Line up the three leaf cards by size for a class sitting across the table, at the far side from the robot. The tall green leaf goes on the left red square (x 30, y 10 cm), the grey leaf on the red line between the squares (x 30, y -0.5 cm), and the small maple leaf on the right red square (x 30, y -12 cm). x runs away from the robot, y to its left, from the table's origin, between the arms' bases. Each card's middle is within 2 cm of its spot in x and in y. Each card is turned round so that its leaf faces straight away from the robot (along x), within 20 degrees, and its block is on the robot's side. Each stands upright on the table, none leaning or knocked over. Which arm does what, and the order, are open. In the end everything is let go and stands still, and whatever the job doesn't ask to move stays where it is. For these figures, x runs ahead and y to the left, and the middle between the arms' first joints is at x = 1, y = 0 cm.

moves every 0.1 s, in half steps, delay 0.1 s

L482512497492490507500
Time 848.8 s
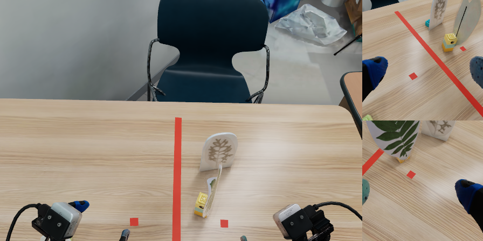C551 R545659309461554574585492551092e567613219 L473649307554535577583493445092e438615215

L467528493482480511500
L451538489473472516500
L444542485470466517500
L440542486467464516500
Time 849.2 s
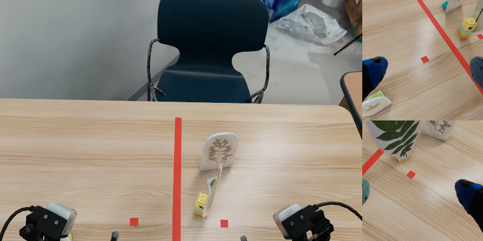C551 R545659309461554574585492551092e567613219 L463656306534553578592496462092e439614214

L440544486467464514500
L440542488466462512500
L441540492467462508500
L444538494468464505500
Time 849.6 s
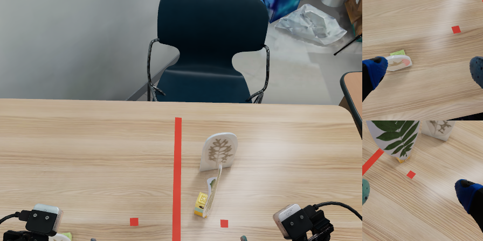C551 R545659309461554574585492551092e567613219 L452665303512572569599498485092e442616214

L441540492468464505500
L450536492471468502500
L461530495477474499500
L480516497487486500500
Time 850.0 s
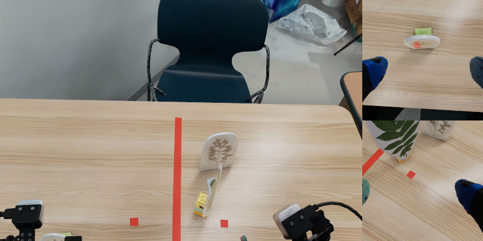C551 R545659309461554574585492551092e567613219 L441672301495585553600501508092e443621219

L494506500
hold
hold
L504502499
L504502499
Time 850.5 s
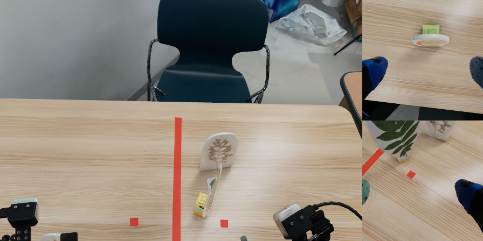C551 R545659309461554574585492551092e567613219 L439673301493586550599501513092e443623221

hold
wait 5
L497534518
L496566537
L497576540
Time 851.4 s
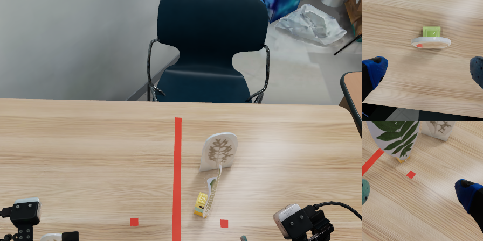C551 R545659309461554574585492551092e567613219 L438677303492586550599501513092e443624223

L498566536
L497538520499500498460
L500514506499500498460
L501502502500502500460
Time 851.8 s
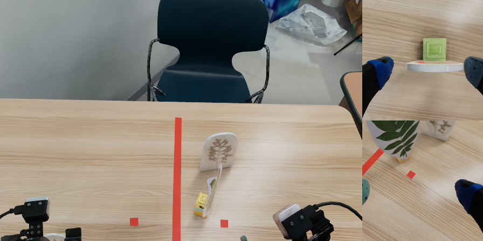C551 R545659309461554574585492551092e567613219 L438688308492587549599501514070e444628231

L502500501500502500460
L502500501500502500460
L500500500502500499460
L500500500500500500460
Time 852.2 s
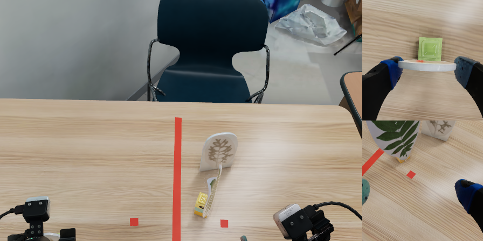C551 R545659309461554574585492551092e567613219 L438688309492586550599501513057e444628231

L499480498
L499460498
L499464504
L494484502
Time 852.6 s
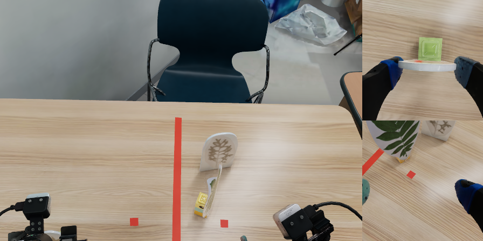C551 R545659309461554574585492551092e567613219 L439683309494587550599500513057e444628230

L495496497
L496498499
L496498501
hold
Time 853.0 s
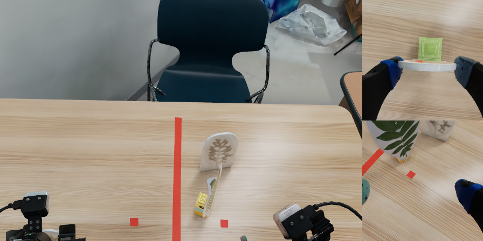C551 R545659309461554574585492551092e567613219 L439683309493587549599500513057e443628230

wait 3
L523500501502520499490
L549500504502538499490
L571502502499552498490
L578502502498556499490
L577500507500558500490
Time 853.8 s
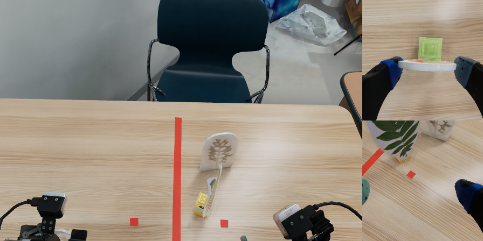C551 R545659309461554574585492551092e567613219 L448683309506587549599500487057e441627231

L578496510502558501490
L578500509502558499490
L579500508500558500490
L575502507501558502490
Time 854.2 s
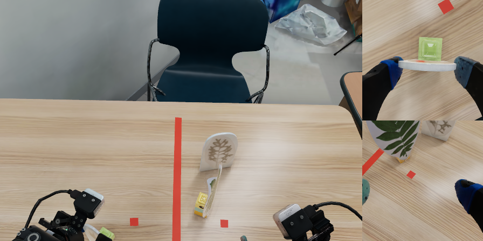C551 R545659309461554574585492551092e567613219 L465683310528586542584500445057e437628238

L575502507500558500490
L573502506500558500490
L573502508501556502490
L575502507501558502490e495500576
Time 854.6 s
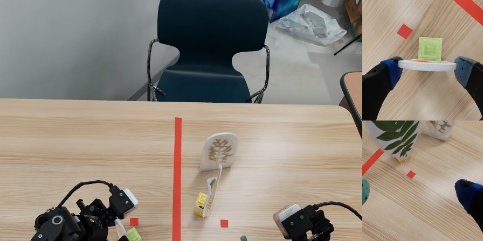C551 R545659309461554574585492551092e567613219 L479683311541587528555501417057e437629248

L579502506500558500490e500496585
L575502507500560500490
L571504508501556502490
L562512507500544500490
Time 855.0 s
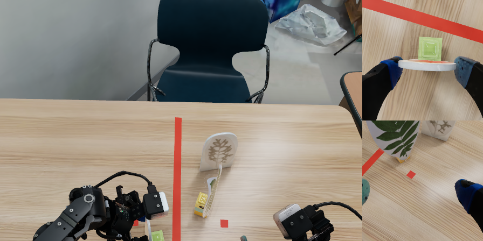C551 R545659309461554574585492551092e567613219 L492683312549587512523500403057e438628261

L539524505501534502490e506474577
L515530502499518502490
L505524503501506502490
L501514502501500502528
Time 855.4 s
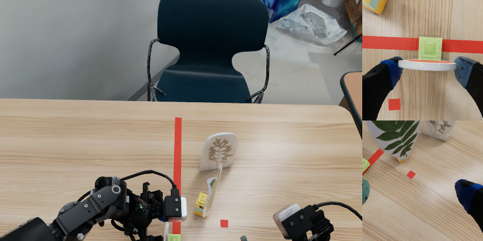C551 R545659309461554574585492551092e567613219 L499687312550586502504500400057e439625273

L504506499500500500528e499494511
L504502499500502500524e497492511
L501500502501502502506
L497502503
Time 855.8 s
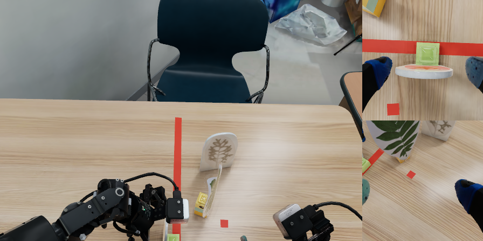C551 R545659309461554574585492551092e567613219 L501688312551586502504500400083e439625274

L497502503
hold
hold
hold
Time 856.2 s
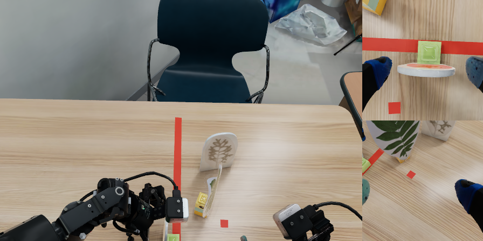C551 R545659309461554574585492551092e566614218 L500688312550586502504500400083e438624274

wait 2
R472498510497516503492 L485474498
R443496519493532506492 L470448498
R404486528496542514486 L451414502502496499500
R396486535496550516490 L442396502503494497500e422438496
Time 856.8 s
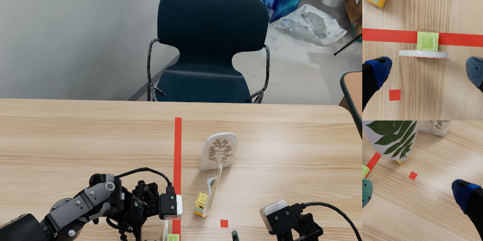C551 R537661311476558578594494533081e557619218 L494680311549587501506498400083e432620273

R403484531497544518489 L425396507506480498500e411424482
R420486526498534515494 L412406507504464501500
R456492515498518509500e486518523 L410412499502458501500
R478498504499504504500e529512521 L411414501502456501500
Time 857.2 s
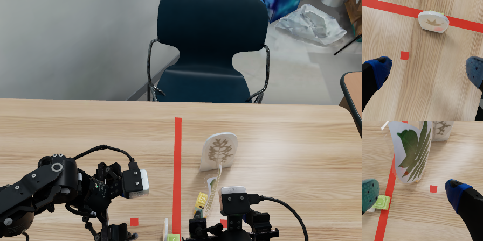C551 R523658316490558581599503510071e542625220 L480663313549586512525500403083e419608268

L428432496502464499500
L443448498502472501500
L474472495500488500500
Re517502508 L493490496
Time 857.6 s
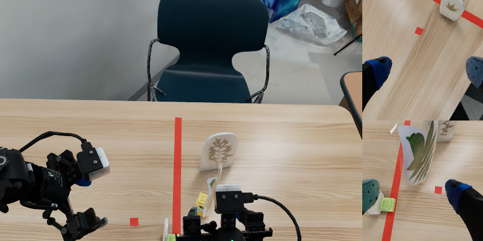C551 R522658316491558581600503509071e545626222 L466650314544587524547501412083e411596259

Re519502507 L503498495
L503500497
L505500496
L505500496
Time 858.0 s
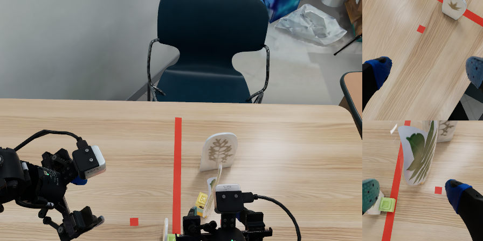C551 R522658316490558581600503509071e547626223 L465650314543587525548501412083e410595259

L503500497
hold
hold
hold
hold
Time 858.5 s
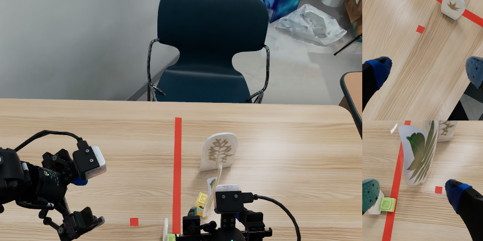C551 R522658316490558581600503509071e546627225 L465650313544587525548501412083e410595259

R496522530
R492542559
R492544567
R495538560e506524565
R497522534500502500460e512512542
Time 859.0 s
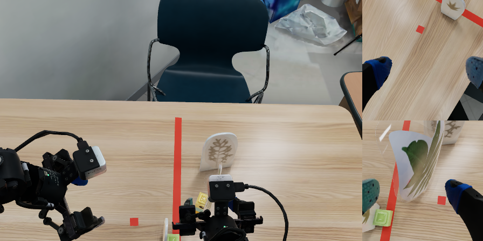C551 R520666325490558581599504509071e545631232 L465650313544587525548501412083e410595259

R500506513501500498460
R496500501500498500460
R500500500500500500461
R500498500500500500473
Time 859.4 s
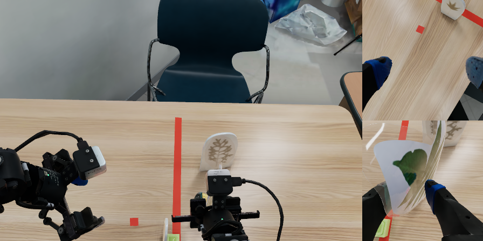C551 R520668328491558581600503509008e546632237 L465650313544587525548501412083e410595259

R500498500502500499491
hold
hold
hold
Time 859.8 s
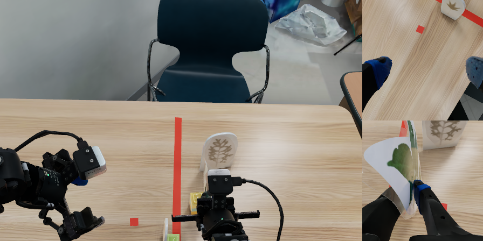C551 R520667329491558581600503509001e546632237 L465650313544587525548501412083e410595259

R498480501
R498460501
R501466502
R502484501e512500505
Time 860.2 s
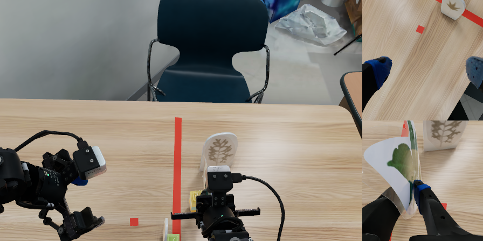C551 R520662329490557581600503509001e547632237 L465650313544587525548501412083e410595259

Re512500505
hold
hold
hold
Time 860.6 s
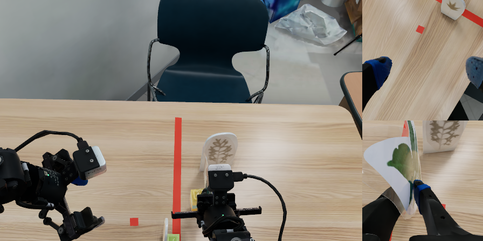C551 R520663328491558581600503509001e549632237 L465650313544587525548501412083e410595259

hold
R482500501501482502499
R463500501500462500499
R451498502500446500499
R444500502500442500499
R444500502501440498499
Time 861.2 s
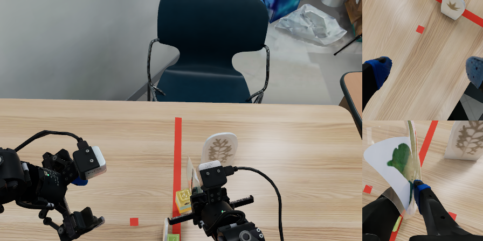C551 R512662328468558575593505536001e554632241 L465650313544587525548501412083e410595259

R442500500501440498499
R444500500501440498499
R444502500499438498499
R444502502500438500499
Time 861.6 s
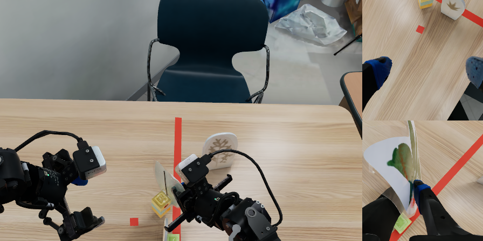C551 R498662328436558551565505576001e558631255 L465650313544587525548501412083e410595259

R445502504502440499499
R444502502502440499499
R442502500500440500499
R450508500500450500499e499454602
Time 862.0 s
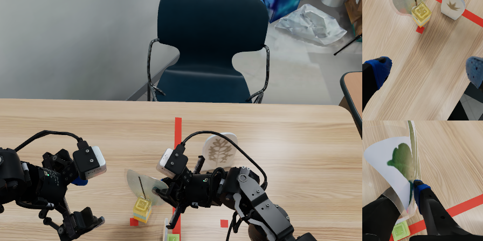C551 R487663328421557520528504596001e558627271 L465650313544587525548501412083e410595259

R461520503501460498499
R486532502500478494499
R502534501500492494499
R499516496500498500535e502488514
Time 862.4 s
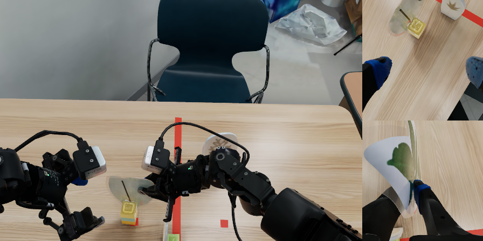C551 R482667329419558507511503599001e557621284 L465650313544587525548501412083e410595259

R496506495498498501535e503490512
R500500500500498500526
R502502499500500500507
hold
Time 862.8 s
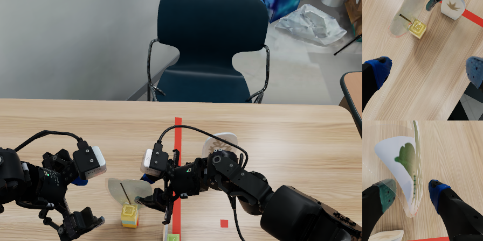C551 R481667328418557506510504599035e559620285 L465650313544587525548501412083e410595259

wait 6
R529480498
R558460498
R586464481500498487513
R594476466501494475513
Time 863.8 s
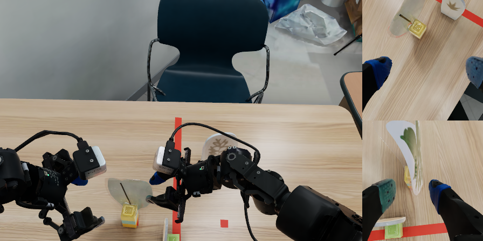C551 R492663327421561506510504599040e565617283 L465650313544587525548501412083e410595259

R574518447503490460532e557458489
R552558437503488447526e529474498
R531562437501488454529
R525548449500492465516
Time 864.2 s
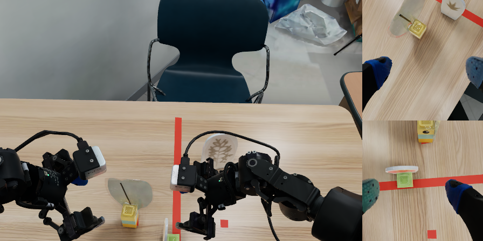C551 R505671316443582503505500600078e574612281 L465650313544587525548501412083e410595259

R513526473501496481508
R502510487498498494500
hold
hold
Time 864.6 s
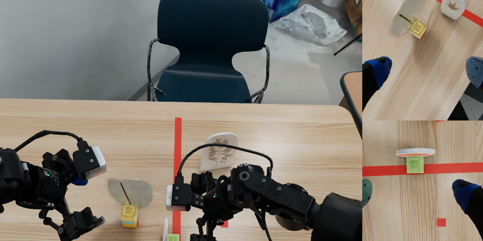C551 R507674313450587502503500600086e573613281 L465650313544587525548501412083e410595259

R484520503
R471538502
R460554499
R458560498
R466552499e453536495
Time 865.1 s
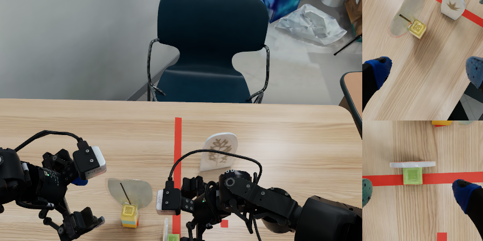C551 R501681314450587502503499600086e568616282 L465650313544587525548501412083e410595259

R474542497e460532491
R485522500498502501460
R492506500500500500460
R498500501500500500460
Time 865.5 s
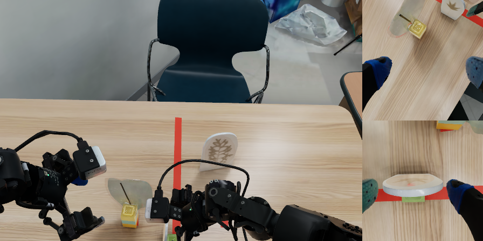C551 R497688313451587501503500600056e562621281 L465650313544587525548501412083e410595259

R498498501500500500460
R496498501501500502460
R498498501501500502460
R498480501
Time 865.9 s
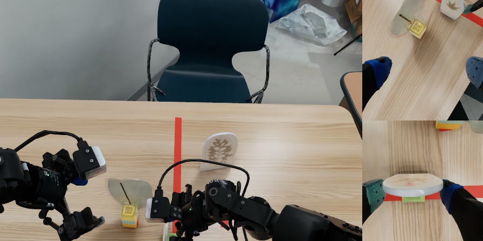C551 R497688313451587502503500600056e562621281 L465650313544587525548501412083e410595259

R498460501
R496466501
R499484504
R502498501
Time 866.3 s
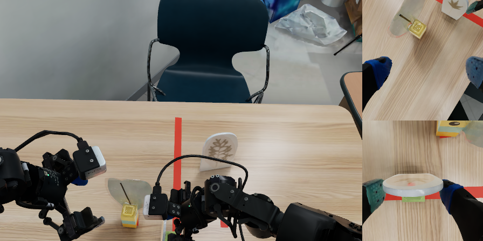C551 R496684313450587501503500600056e563620281 L465650313544587525548501412083e410595259

hold
hold
hold
hold
hold
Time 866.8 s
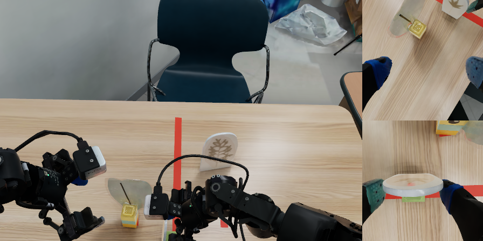C551 R497684313451587501503500600056e564620281 L465650313544587525548501412083e410595259

hold
R515498508500518500490
R529498514500538500490
R544502516499552498490
R546504514498558501490
R546502516498560501490
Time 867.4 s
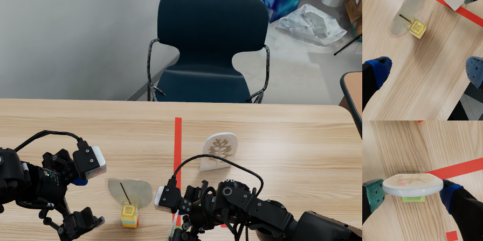C551 R503683317453587516530499595056e568620276 L465650313544587525548501412083e410595259

R548502515498560501490
R548502515498560501490
R550502514498560501490e504516457
R548502515498560501490e496518459
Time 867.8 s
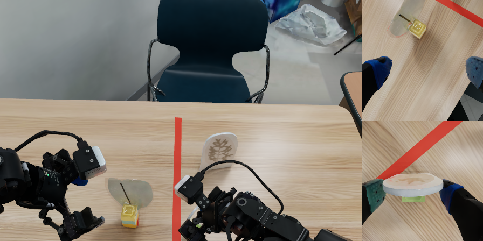C551 R513683321464587534567499574056e571621269 L465650313544587525548501412083e410595259

R548502515500562500490
R544502516501562502490
R544502514499560502490
R546504516498560501490
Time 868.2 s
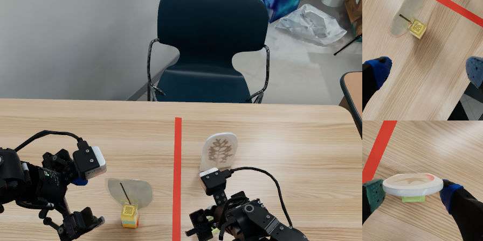C551 R524683324482587546592499538056e570624263 L465650313544587525548501412083e410595259

R546504514498560501490
R537514512499550502490
R532526509498542501490e455528476
R517530501498522501490e455526474
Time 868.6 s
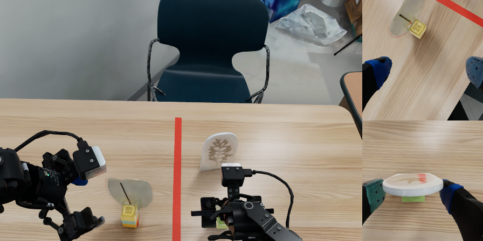C551 R533685329502586551600499499056e565627260 L465650313544587525548501412083e410595259

R502530493497508503490
R500520494498502501528
R501508498500502500528
R499502498500500500524
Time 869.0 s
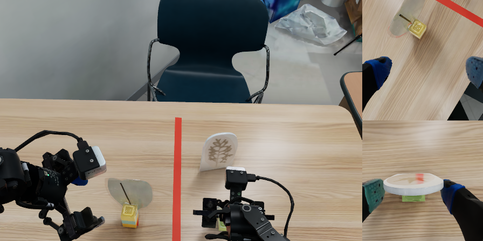C551 R534688328503587550600500495077e561630258 L465650313544587525548501412083e410595259

R499502496498500501506
R499504496
R499504498
R498502499
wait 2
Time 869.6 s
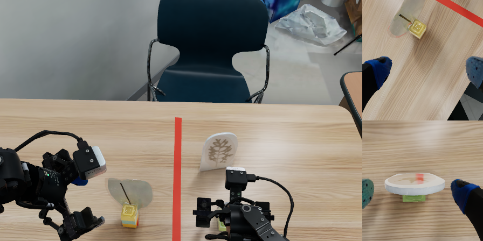C551 R534688328503587549600500495083e561630258 L465650313544587525548501412083e410595259

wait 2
R499472484
R499444467
R498410478510496499500
R495394489515492500500e516494470
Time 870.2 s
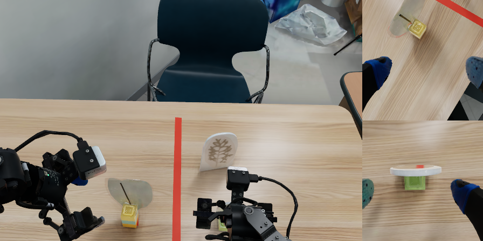C551 R534679324503587550600500494083e563629256 L465650313544587525548501412083e410595259

R493408546525484501500e491506490
R491432598535480504500
R499446625538480503507
R501448625538480503507
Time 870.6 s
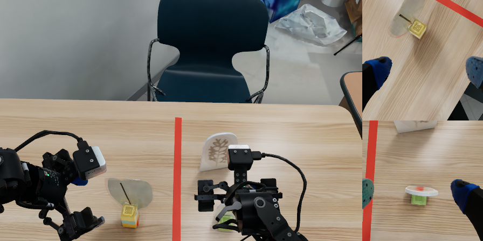C551 R532666335496577564600500507084e564629256 L465650313544587525548501412083e410595259

R501456604530484504506
R501464583524488503500
R501480546513494502500e487500520
R501492516
